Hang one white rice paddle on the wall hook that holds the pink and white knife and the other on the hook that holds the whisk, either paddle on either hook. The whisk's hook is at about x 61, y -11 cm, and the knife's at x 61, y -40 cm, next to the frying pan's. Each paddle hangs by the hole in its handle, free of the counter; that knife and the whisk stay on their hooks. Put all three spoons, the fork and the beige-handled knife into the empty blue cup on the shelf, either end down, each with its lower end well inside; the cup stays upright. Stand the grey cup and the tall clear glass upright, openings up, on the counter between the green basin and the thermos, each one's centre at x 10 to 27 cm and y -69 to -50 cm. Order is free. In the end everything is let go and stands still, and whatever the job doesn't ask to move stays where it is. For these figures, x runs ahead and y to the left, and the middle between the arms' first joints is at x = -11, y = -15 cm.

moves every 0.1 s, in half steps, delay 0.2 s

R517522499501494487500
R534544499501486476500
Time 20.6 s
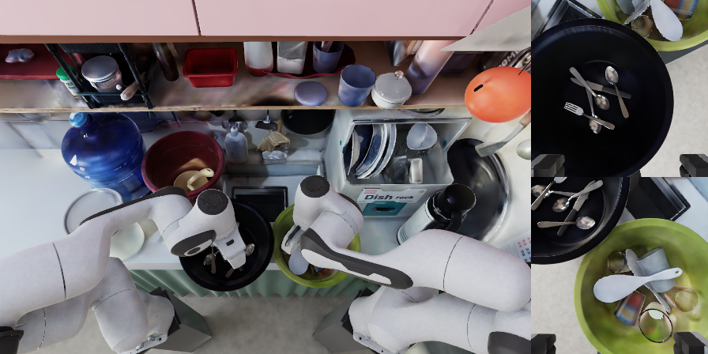C559 R527737342502600496565502576079e613648270 L464735334499600500554501416078e368649271

R551566498500480463500
R559580495499478457500
R561584496498476453500
R564584497498474453500
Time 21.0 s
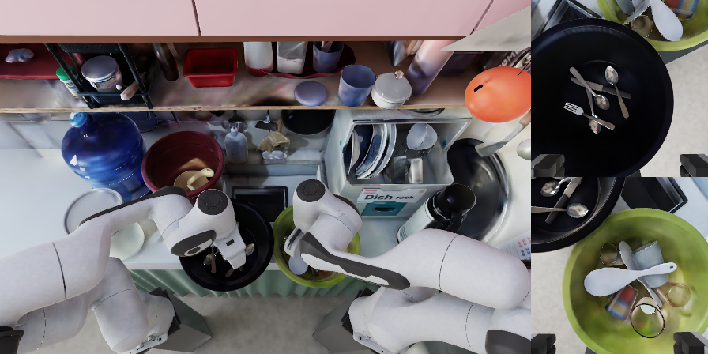C559 R532742342514599498560493580079e610646272 L464735334499600500554501416078e368649271

R563582499497474451500
R563582499497474451500
R546558500498482464500
R543554499497484468500
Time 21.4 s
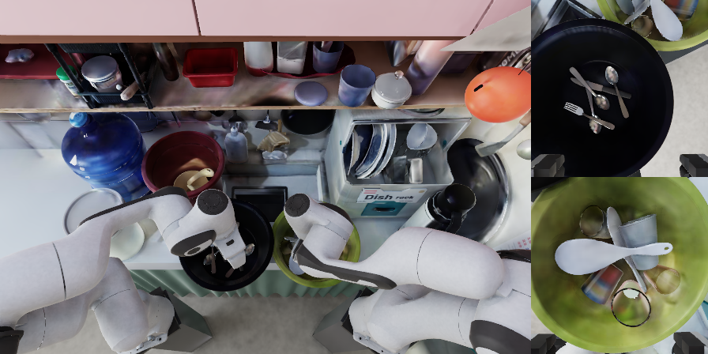C559 R540752342533594500549482585079e604644275 L464735334499600500554501416078e368649271

R539548501498486470500
R539546501500486470500
R530536500501490476500
R528534499500492478500
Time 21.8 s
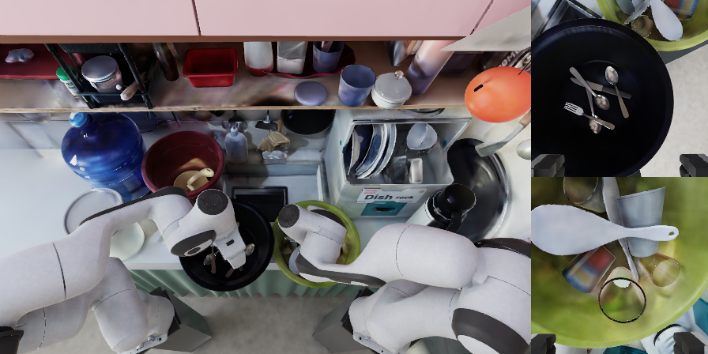C559 R546761342548588504537476590079e597642280 L464735334499600500554501416078e368649271

R524530501501494482500
R524528501501494482500
R523526499502494484500
R521524498502496484500
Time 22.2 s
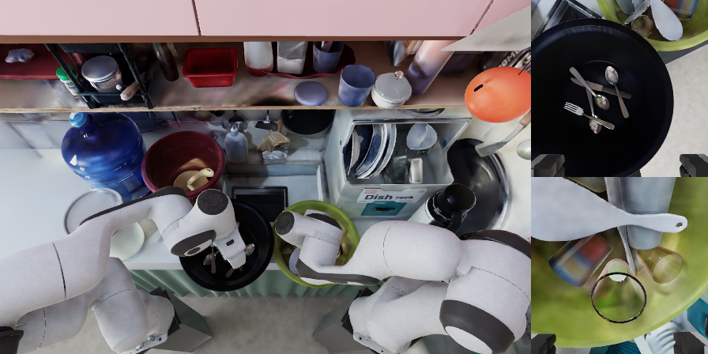C559 R549764342554584505532474591079e593642283 L464735334499600500554501416078e368649271

R521524498503496486500
R519524498503496486500
R519522498501496487500
R515516500502498490500
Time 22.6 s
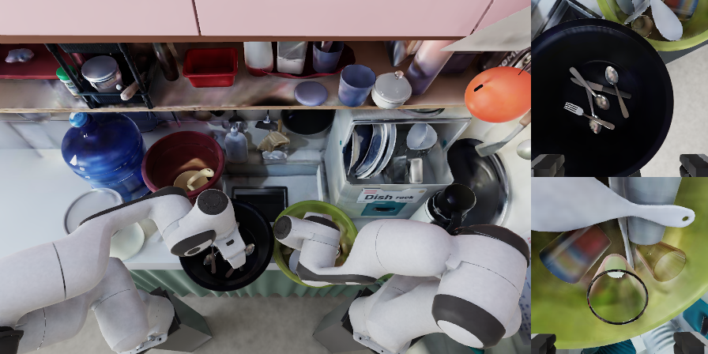C559 R551767342559581507527472592079e590642286 L464735334499600500554501416078e368649271

R511512500501500493500
R509508501
R507506501
R507506501
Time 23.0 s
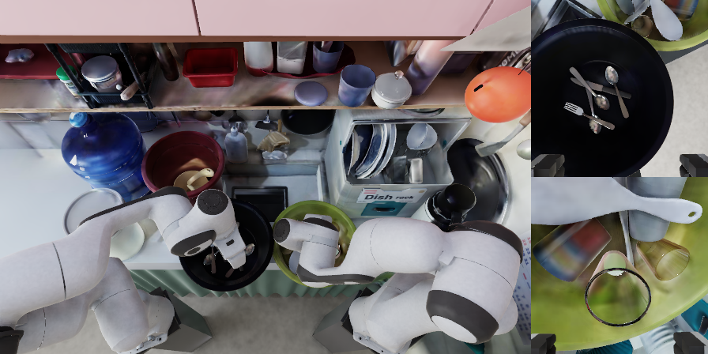C559 R552769341561579508525472592079e588641287 L464735334499600500554501416078e368649271

R506506499
R504504498
R504502498
hold
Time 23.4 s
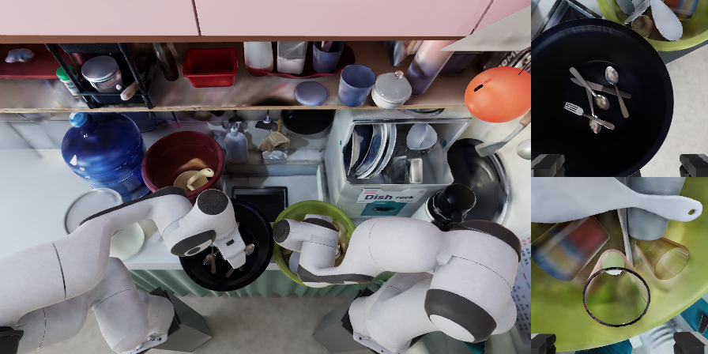C559 R553769342562578508525471592079e587641288 L464735334499600500554501416078e368649271

hold
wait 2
R506516504
R512532508
R516548513
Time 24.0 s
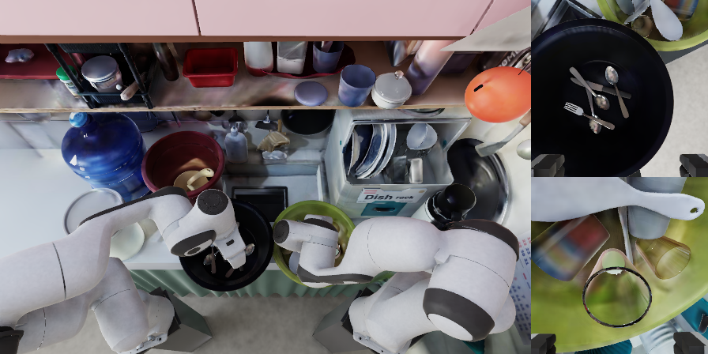C559 R553770342562578508525470592079e586641289 L464735334499600500554501416078e368649271

R516558513
R511550511
R507546510
R502540510
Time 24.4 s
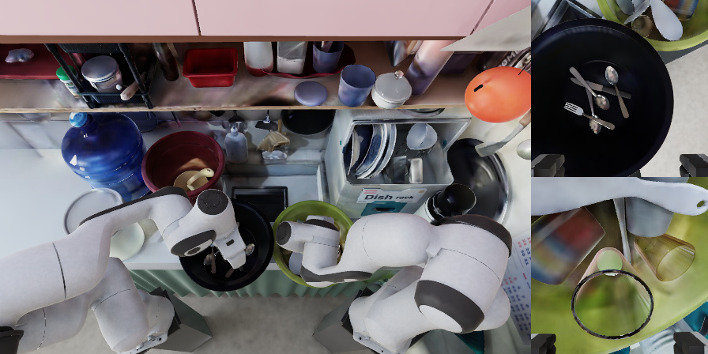C559 R556775343564577509524469592079e583642292 L464735334499600500554501416078e368649271

R499530509
R499528509
R499528509
R499528509
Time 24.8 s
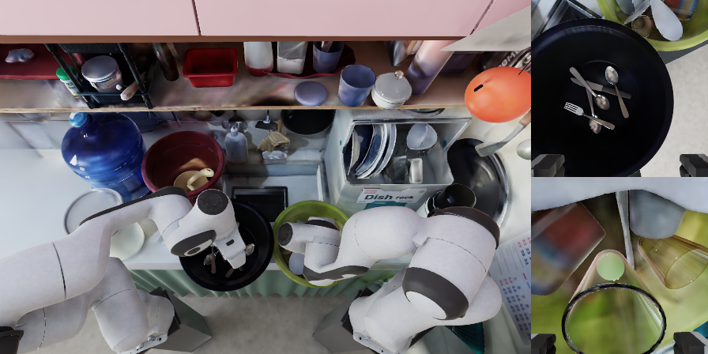C559 R557779344564576509524469592079e580642296 L464735334499600500554501416078e368649271

R499528509
R499528509
R499528509
R498524510
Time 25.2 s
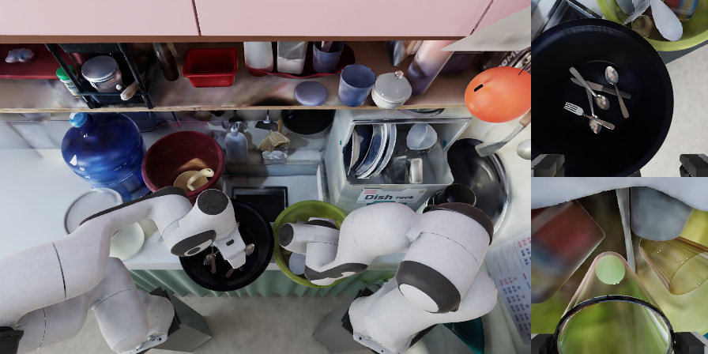C559 R558781344564577509524469592079e578643298 L464735334499600500554501416078e368649271

R497520508
R494514507
R492510508
R491508508
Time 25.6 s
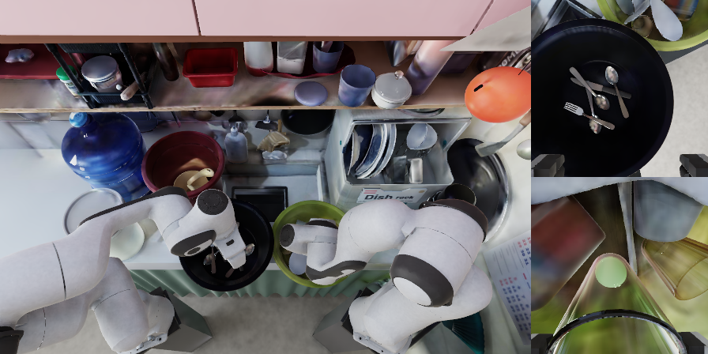C559 R559783344564576509524470592079e577643300 L464735334499600500554501416078e368649271

R491508508
R492506508
R495506504
R496504502
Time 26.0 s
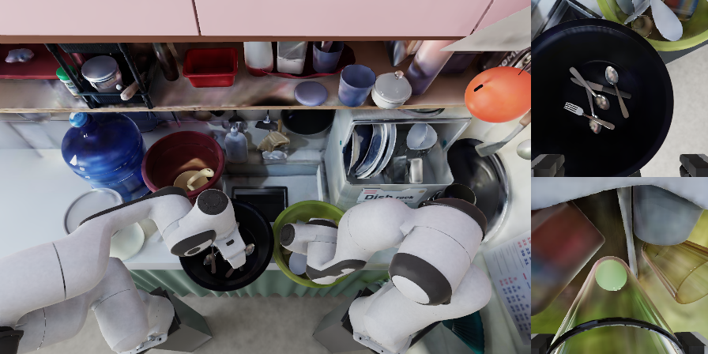C559 R558784345562578508525470592079e576643301 L464735334499600500554501416078e368649271

hold
hold
hold
hold
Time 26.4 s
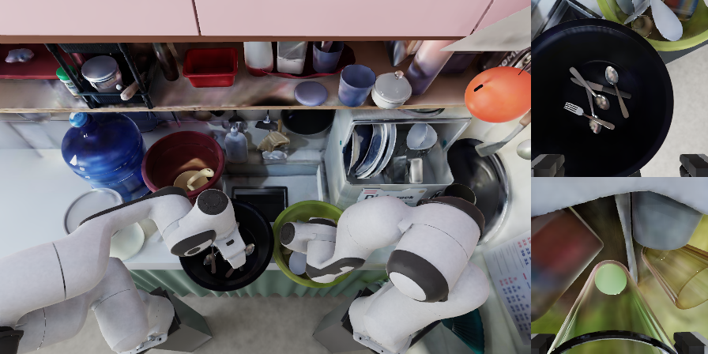C559 R558785346562578508526471592079e576643302 L464735334499600500554501416078e368649271

hold
R499498498502498499495
R499498498502498499495
R499498498502498499493
R501498497500500500493
R501498497500500500495
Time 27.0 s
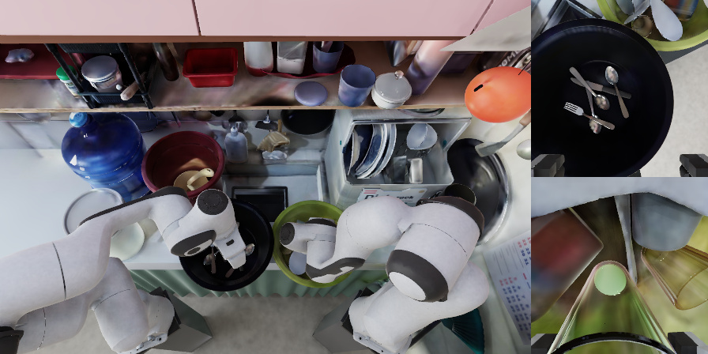C559 R558785346562578508525470592070e576643302 L464735334499600500554501416078e368649271

R502498499500500500493
R502498499500500500495
R502498499500500500495
R498484494500500500506
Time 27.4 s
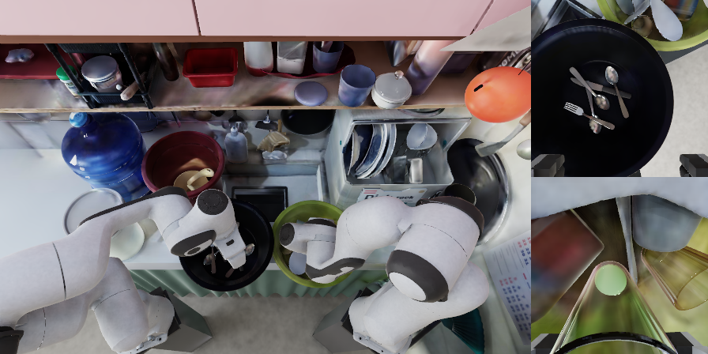C559 R558785346562578509525470592065e576643302 L464735334499600500554501416078e368649271

R494472492
R488452488
R487436484
R482412479
R477396477
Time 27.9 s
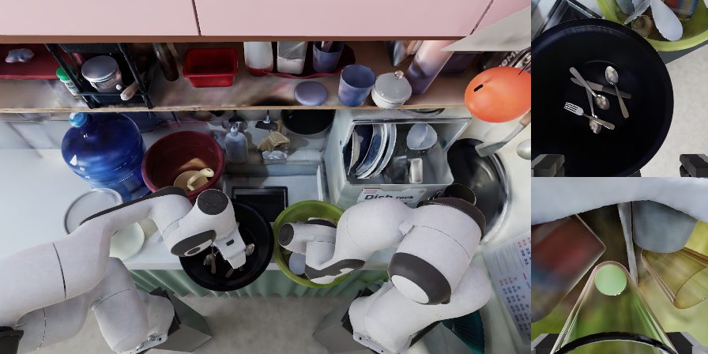C559 R556783345562578509526470592065e578643299 L464735334499600500554501416078e368649271

R478378474
R480364474
R490350476
R501340476
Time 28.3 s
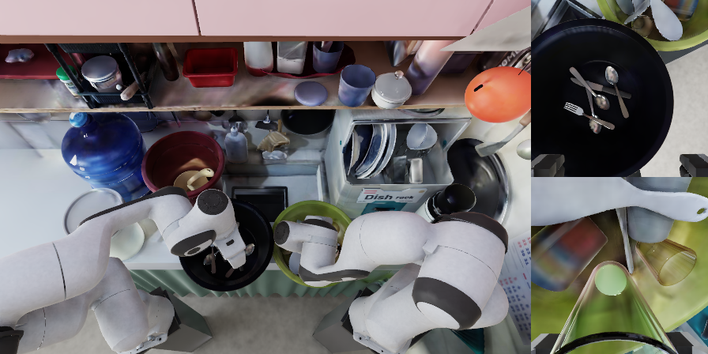C559 R552769342563577509526469591065e587642289 L464735334499600500554501416078e368649271

R506378482
R508420483
R507460486
R507482486493498499500
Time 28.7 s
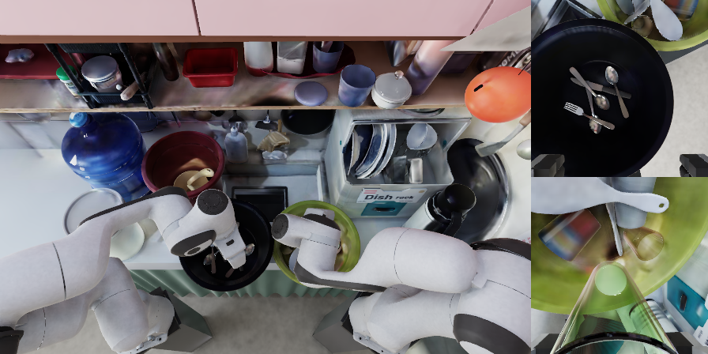C559 R552752341562578510525468591065e598643278 L464735334499600500554501416078e368649271

R507492486492498497500
R507494486492498497500
R504494490
R502494495
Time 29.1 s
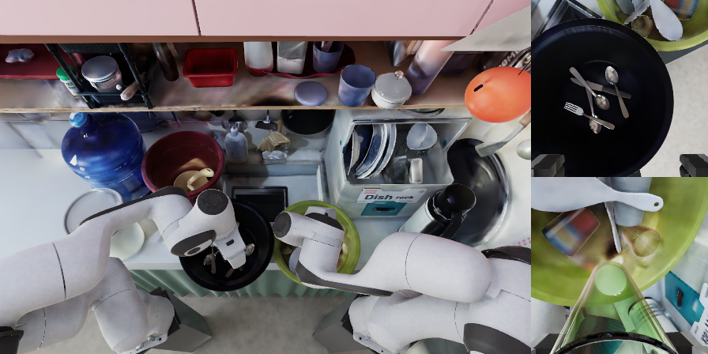C559 R552750340562578509525469592065e601644275 L464735334499600500554501416078e368649271

R502494499
R501494502
R501496502
hold
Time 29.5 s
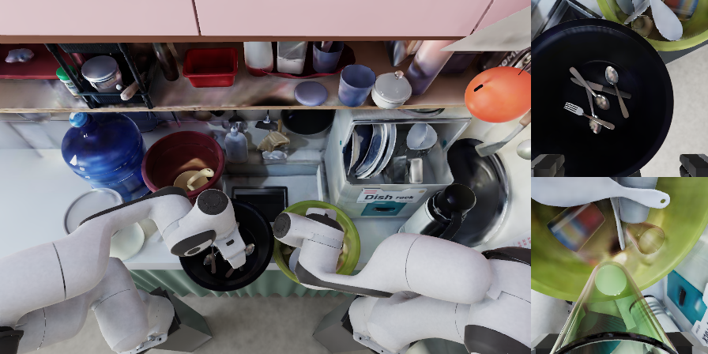C559 R552750339562578509524471593065e601644275 L464735334499600500554501416078e368649271

hold
hold
hold
hold
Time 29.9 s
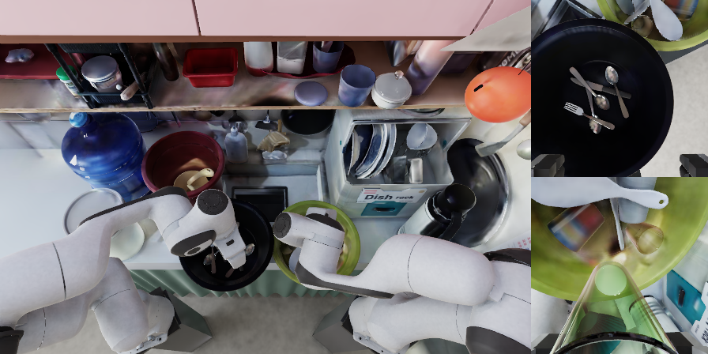C559 R552749339562578509524470592065e602644274 L464735334499600500554501416078e368649271

R528500514497500503500
R555500527494496507500
R579498538492494512500
R572498537495494513500
R575500540496492517500
R575502540494490518500
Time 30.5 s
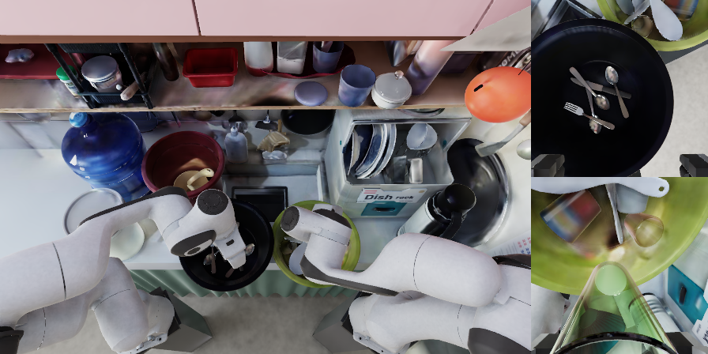C559 R561749342561579504525476594065e605645271 L464735334499600500554501416078e368649271

R582504544495488519500
R568504536496490517500
R571506533498490516500
R574506532498490516500
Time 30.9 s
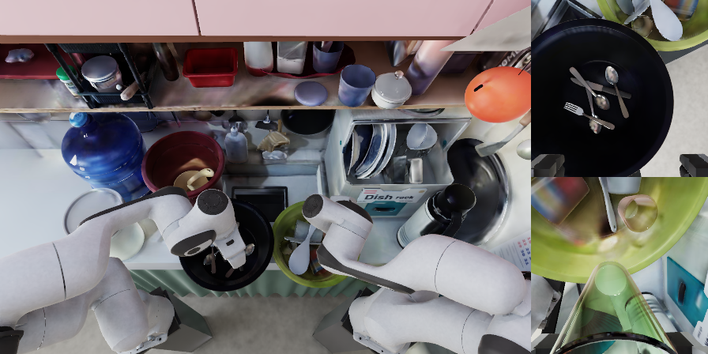C559 R572748348556583502524482595065e611649265 L464735334499600500554501416078e368649271

R583508532496488517500
R568508528497490514500e538528467
R571510524497490514500e537532465
R574512521499490513500
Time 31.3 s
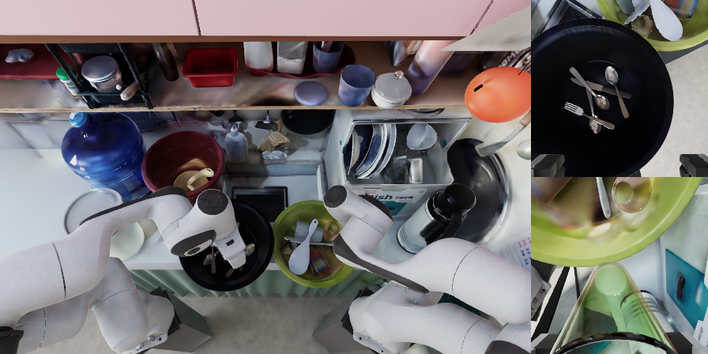C559 R584748351551586499522487597065e615652259 L464735334499600500554501416078e368649271

R583512521499490513500
R568512517501492513500
R571516513501492513500
R573520514501492513500
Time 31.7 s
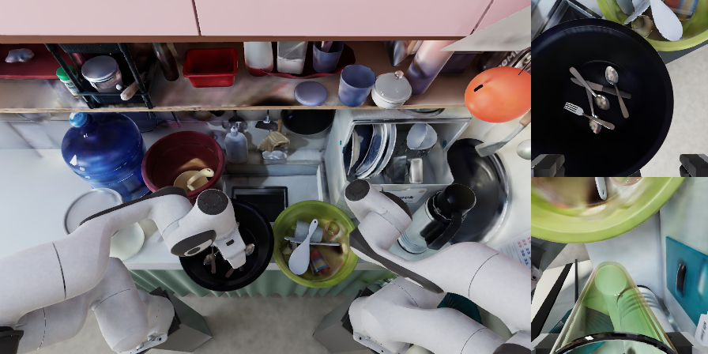C559 R596749353547588498521492597065e618656254 L464735334499600500554501416078e368649271

R584526514499490513500
R564522512500492511500e512516482
R557540511499492509500e509504501
R548558510501492508500
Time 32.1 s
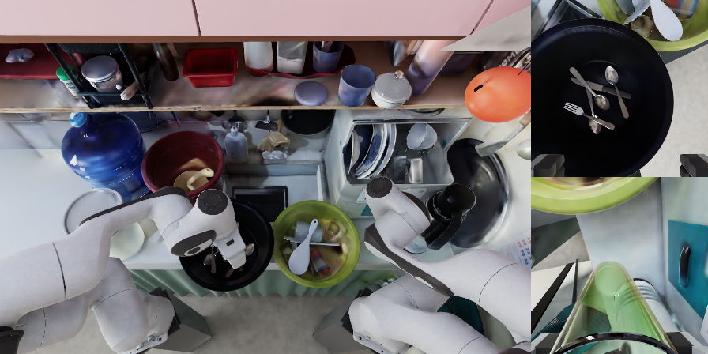C559 R608751354543590496519495598065e618658250 L464735334499600500554501416078e368649271

R546572511501492508500
R535590507500496504500
R524602505
R512600503
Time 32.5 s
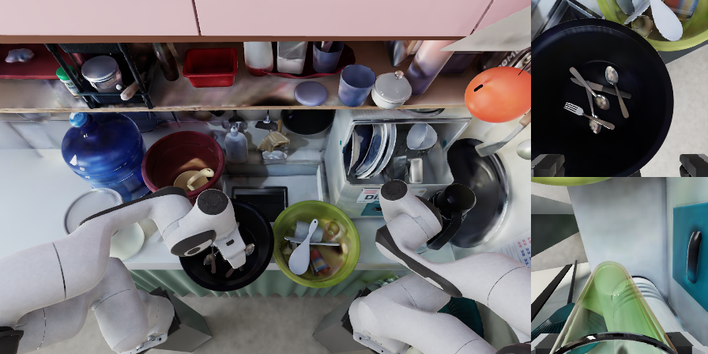C559 R614758354539592498517495598065e618658251 L464735334499600500554501416078e368649271

R506602504e477434631
R503594503e474440639
R502570506e472450614 Le500500500
R499562509
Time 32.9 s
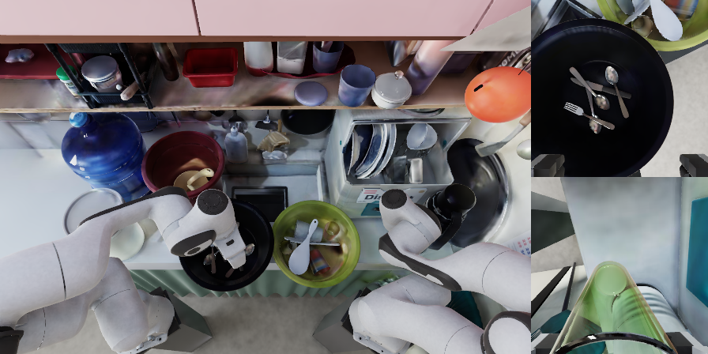C559 R616770353539592497516496599065e616652261 L464735334499600500554501416078e368649271

R500542511e467466590 Le500500500
R503542512
R504532514
R504534514
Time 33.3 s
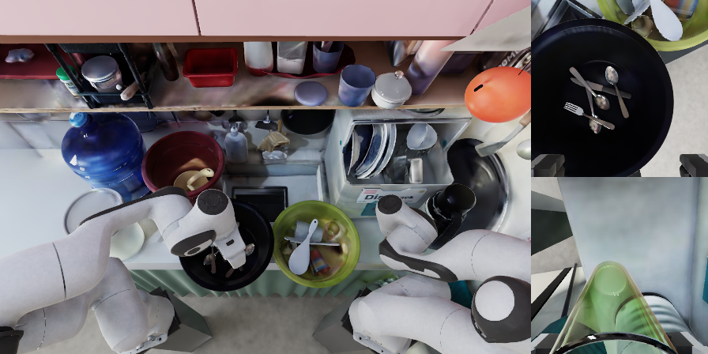C559 R615777353539592496516497599065e612647271 L464735334499600500554501416078e368649271

R505526513e474482567 Le500500500
R505530511
R505530511
R505532511
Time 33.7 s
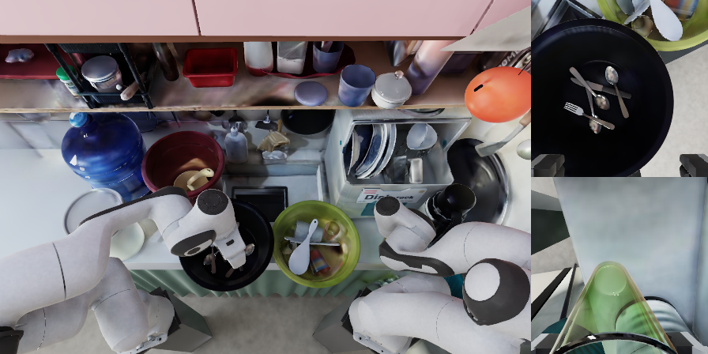C559 R615780353539592496516497599065e610645278 L464735334499600500554501416078e368649271

R505526511
R505528511
R505528511
R504530509
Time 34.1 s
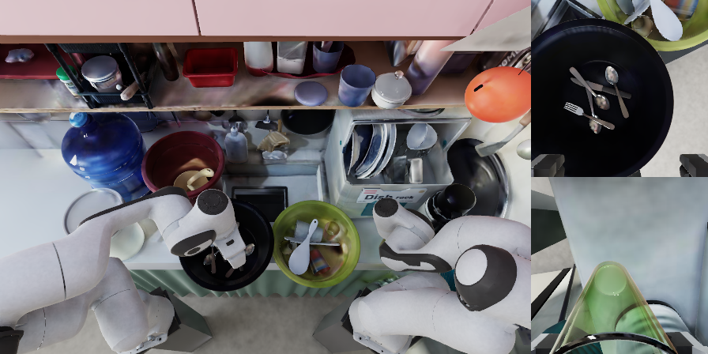C559 R616782353539592496516497599065e608644283 L464735334499600500554501416078e368649271

R504528509
R504522509
R502516510
R500512511
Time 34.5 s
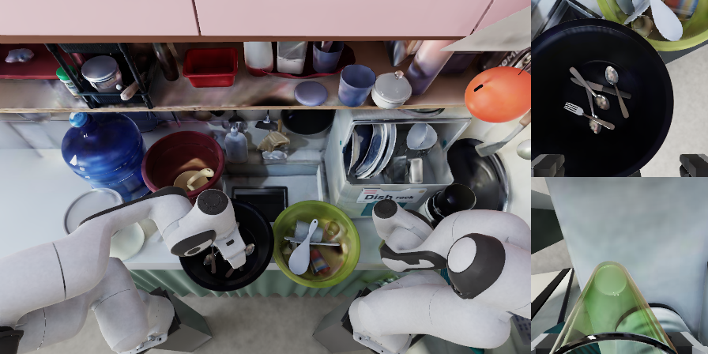C559 R616784353539592496516497599065e606643288 L464735334499600500554501416078e368649271

R500510511
R498510512
R499510509
R501508506
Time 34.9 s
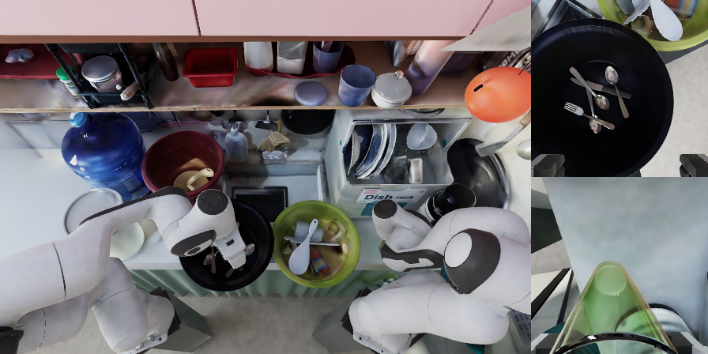C559 R616785353539592497516496599065e605643290 L464735334499600500554501416078e368649271

R502506504
hold
hold
hold
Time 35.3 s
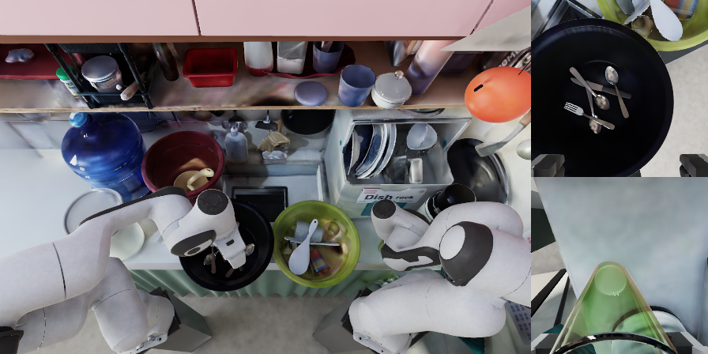C559 R616786354540592497516496599065e604643293 L464735334499600500554501416078e368649271

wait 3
R499498498
R499498498
R499498498
R497498499
R497498499501500502514
R497498499501500502514
R498498496501500502511
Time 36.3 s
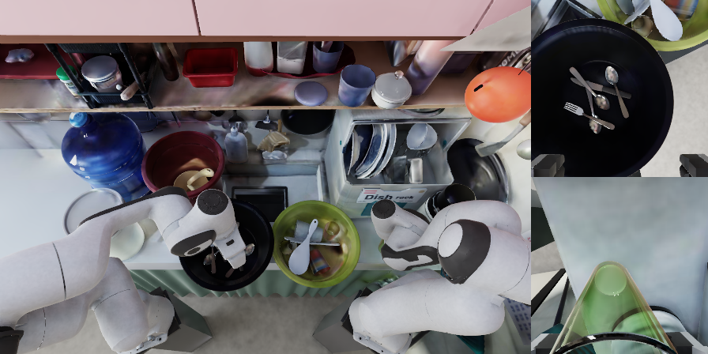C559 R616786354540592497516496599068e604643294 L464735334499600500554501416078e368649271

R498498496
R499500494
R499502494
R501482493
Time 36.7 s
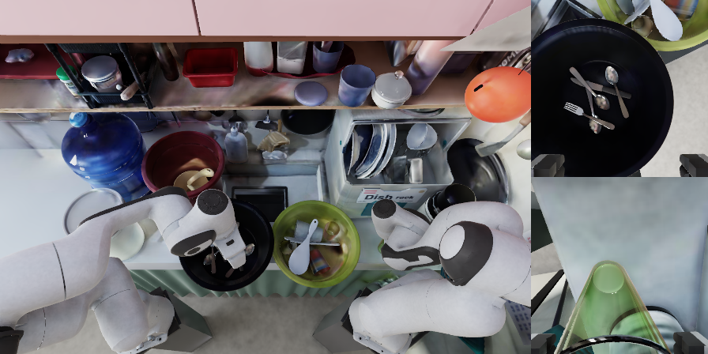C559 R616786355539592498516495599078e605643292 L464735334499600500554501416078e368649271

R502460495
R486430497
R466406497
R429394497503510507500
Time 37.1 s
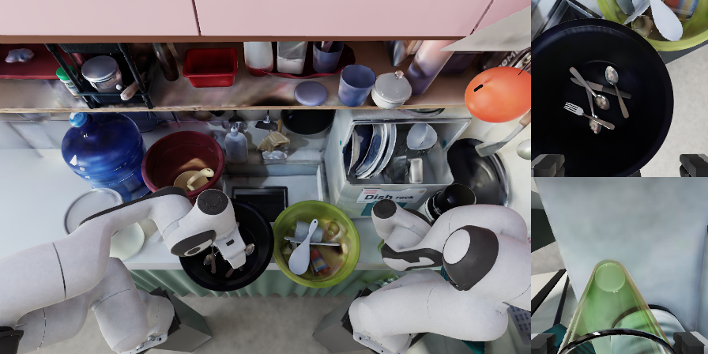C559 R616783355540592497516496599078e607644286 L464735334499600500554501416078e368649271

R401390497505520513500
R391402494509530520500
R389416495509538522500
R400430495509544522500
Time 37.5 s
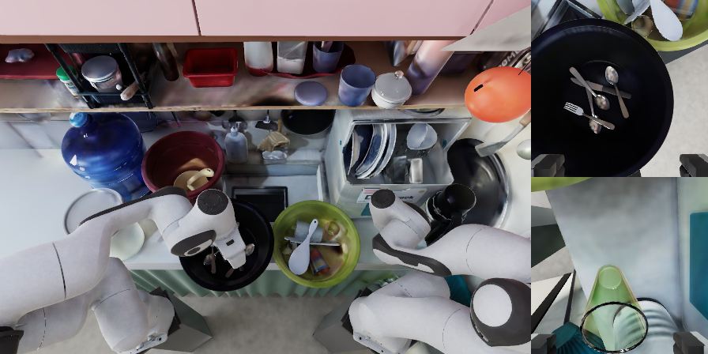C559 R606769356535593497525494597078e615649268 L464735334499600500554501416078e368649271

R408440498509550522500
R412442503509552522500
R414442506509552520500
R409444506510552519500
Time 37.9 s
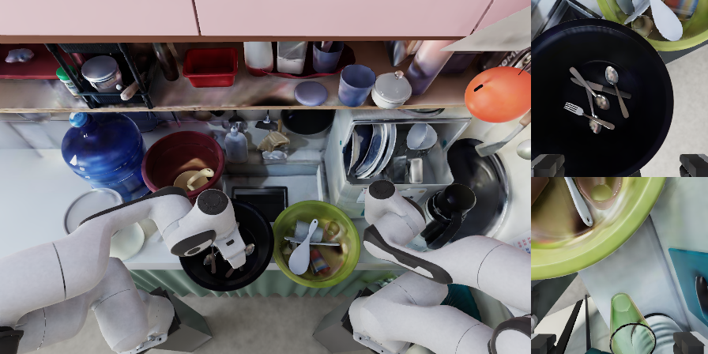C559 R592760356521598497547493588078e621654259 L464735334499600500554501416078e368649271

R405446506512552519500e528514504
R400452505515550515495e523508508
R396458505519546514495
R415470505515536511500
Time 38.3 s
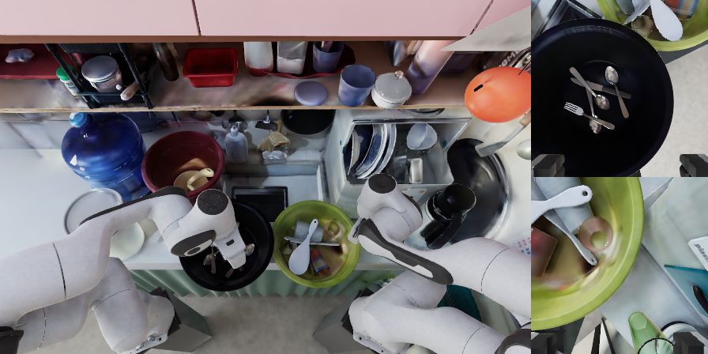C559 R581754358511599500566493575076e624656258 L464735334499600500554501416078e368649271

R412480507520532507496
R405488508526532504494
R413494504523526503500
R405508501527524497496
